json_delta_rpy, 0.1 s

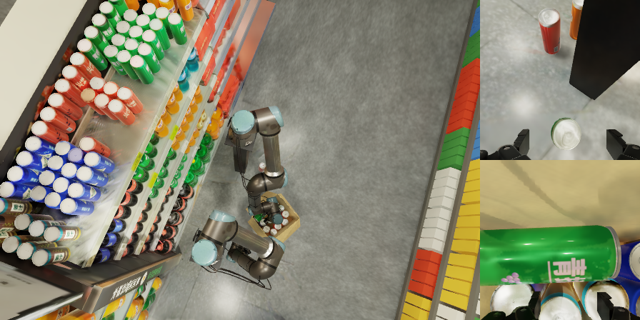R -326 23 164, 12 -8 -99, -55 -84 0, 65. L -169 295 236, 30 22 -93, 60 -80 0, 87. Camera -128 179 2610, 6 -21 -98, -96 -27 0

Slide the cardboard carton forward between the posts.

{"right": {"position": {"x": 2.7, "y": -1.4, "z": 0.3}}}
